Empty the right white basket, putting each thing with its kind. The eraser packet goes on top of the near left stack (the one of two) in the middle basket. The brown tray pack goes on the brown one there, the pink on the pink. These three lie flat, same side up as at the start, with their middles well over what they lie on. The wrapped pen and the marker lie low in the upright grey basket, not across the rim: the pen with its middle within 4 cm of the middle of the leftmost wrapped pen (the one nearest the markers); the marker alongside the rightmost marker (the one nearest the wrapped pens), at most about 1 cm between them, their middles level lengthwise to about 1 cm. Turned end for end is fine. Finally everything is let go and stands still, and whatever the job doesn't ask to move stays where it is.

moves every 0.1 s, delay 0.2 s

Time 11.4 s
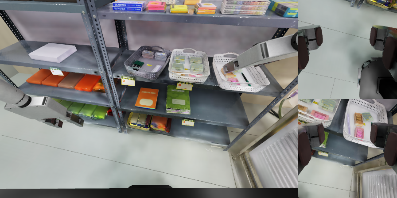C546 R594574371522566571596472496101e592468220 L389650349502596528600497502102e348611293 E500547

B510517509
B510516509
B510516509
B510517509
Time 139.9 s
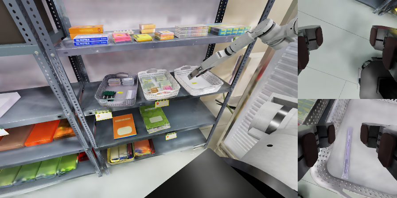C538 R576609455466578553586503551062e636494322 L344652268487596525583497555102e339613199 E467538

hold
hold
hold
hold
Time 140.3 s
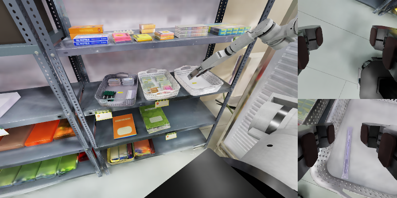C538 R576609455466578553586503551060e636494322 L344652268487596525583497555102e339613199 E467538

R500500500500500500505
hold
hold
hold
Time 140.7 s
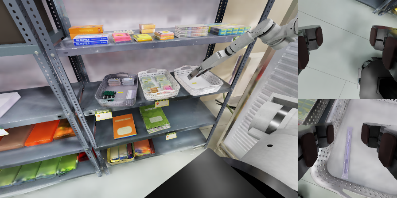C538 R576609455466578553586503551065e636494322 L344652268487596525583497555102e339613199 E467538

hold
hold
hold
R500500500500500500506
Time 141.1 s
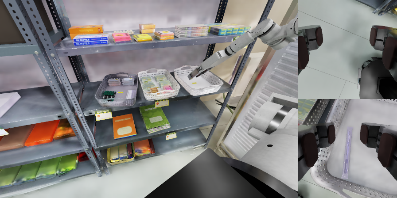C538 R576609455466578553586503551059e636494322 L344652268487596525583497555102e339613199 E467538

R500500500500500500505
hold
hold
hold
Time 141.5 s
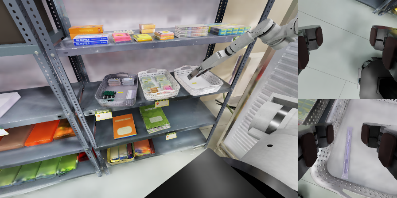C538 R576609455466578553586503551063e636494322 L344652268487596525583497555102e339613199 E467538

hold
R500500500500500500505
R500500500500500500506
hold
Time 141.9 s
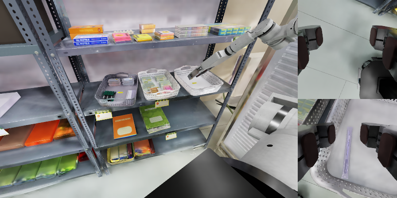C538 R576609455466578553586503551061e636494322 L344652268487596525583497555102e339613199 E467538

hold
hold
hold
hold
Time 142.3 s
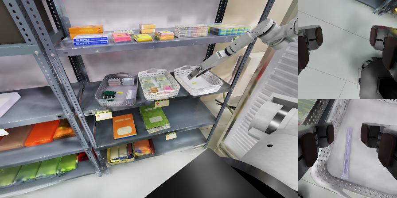C538 R576609455466578553586503551061e636494322 L344652268487596525583497555102e339613199 E467538

R500500500500500500505
R500506500499502499496
R500511501498503499495
R500511500498502499506
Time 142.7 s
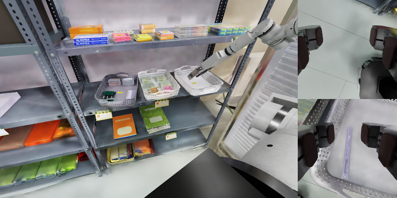C538 R576609455467578553586503550057e636494323 L344652268487596525583497555102e339613199 E467538

R500511500498503499493
R500512500498503499491
R500511499499502499500
R500510500499502499492
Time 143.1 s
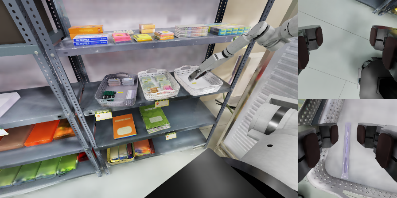C538 R576615455471580552589503546043e632493326 L344652268487596525583497555102e339613199 E467538

R499509500498503499495
R500509500498503499507
R500508500499502499508
R500507500
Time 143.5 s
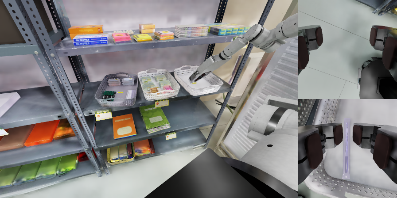C538 R576619455474582551591503542037e628492328 L344652268487596525583497555102e339613199 E467538

R500507499
R500506500
R500505500
R500505500500500500505
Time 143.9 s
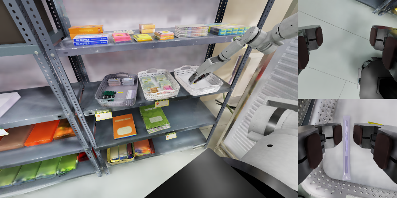C538 R576621455475582551591502541029e627492329 L344652268487596525583497555102e339613199 E467538

R500505500500500500507
R500504500
R499503500
R499503499
